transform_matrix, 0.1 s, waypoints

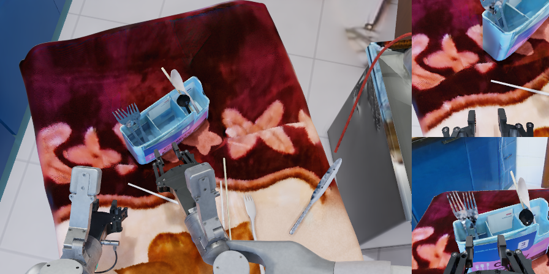R 493 77 168, 95 27 -18, 25 -96 -9, 29. L 422 211 142, 65 -17 -74, -25 -97 0, 27. Camera 177 63 1097, 34 -6 -94, -18 -98 0
right matrix: 0.197 0.255 0.947 0.493 -0.043 -0.962 0.268 0.077 0.979 -0.093 -0.179 0.168; gripper: 0.029
left matrix: 0.716 -0.254 0.650 0.422 -0.189 -0.967 -0.169 0.211 0.672 -0.002 -0.741 0.142; gripper: 0.027

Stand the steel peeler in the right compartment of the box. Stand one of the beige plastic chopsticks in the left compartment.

right matrix: 0.508 -0.015 0.862 0.459 -0.199 -0.975 0.101 0.007 0.838 -0.223 -0.498 0.148; gripper: 0.020
left matrix: 0.926 -0.083 0.369 0.445 -0.077 -0.997 -0.031 0.175 0.370 0.000 -0.929 0.121; gripper: 0.017
